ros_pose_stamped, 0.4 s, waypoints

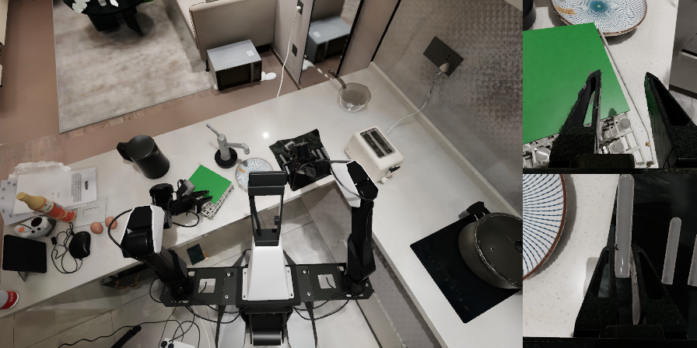R 451 -109 78, 54 33 -78, 49 -87 -3, 10. L 280 227 142, 50 -77 -39, -78 -60 18, 30. Camera -96 26 1042, 46 -1 -89, -2 -100 0
right_pose: {position: {x: 0.4513, y: -0.1085, z: 0.0779}, orientation: {x: -0.912, y: -0.236, z: -0.320, w: 0.099}}
right_gripper: {position: 0.0100}
left_pose: {position: {x: 0.2802, y: 0.2266, z: 0.1418}, orientation: {x: 0.769, y: -0.325, z: 0.455, w: 0.310}}
left_gripper: {position: 0.0296}

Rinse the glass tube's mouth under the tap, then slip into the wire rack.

right_pose: {position: {x: 0.4444, y: -0.0611, z: 0.0966}, orientation: {x: -0.846, y: -0.337, z: -0.372, w: 0.179}}
right_gripper: {position: 0.0000}
left_pose: {position: {x: 0.3133, y: 0.1878, z: 0.1461}, orientation: {x: 0.800, y: -0.197, z: 0.444, w: 0.352}}
left_gripper: {position: 0.0303}
